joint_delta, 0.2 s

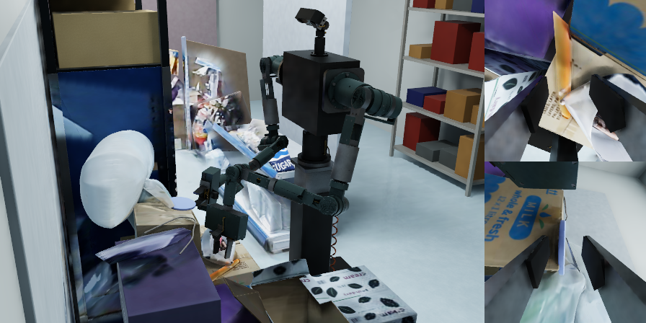R joints -92 107 70 -67 113 33 129, 518 100 221, 64 77 8, -14 2 99, 36. L joints -108 -81 143 -94 -8 96 -83, 476 253 76, 18 10 -98, 51 -86 1, 45. Camera 943 1741 977, -32 -88 -34, -94 34 0

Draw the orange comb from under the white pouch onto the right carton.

R503417449456509493455499 L500500500500500500500501
